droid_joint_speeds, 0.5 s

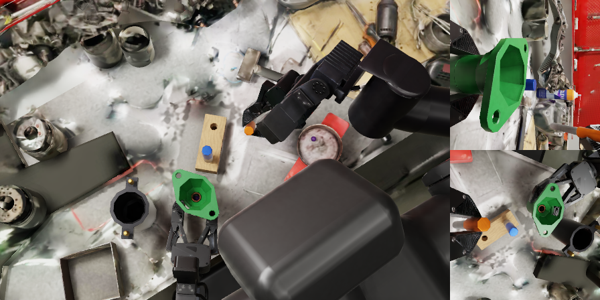R joints -3 -53 28 -142 25 36 73, 308 -111 216, 14 45 -88, 93 25 27, 18. L joints 30 20 -25 -84 0 -32 -2, 260 51 51, 81 -53 -26, -55 -84 0, 50. Camera 99 71 1203, 19 -11 -98, -49 -87 0

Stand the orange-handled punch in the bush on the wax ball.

[0.06, 0.32, 0.07, -0.12, -0.01, 0.41, -0.03, 1.00, 0.00, 0.00, 0.00, 0.00, 0.00, 0.00, 0.00, 0.93]
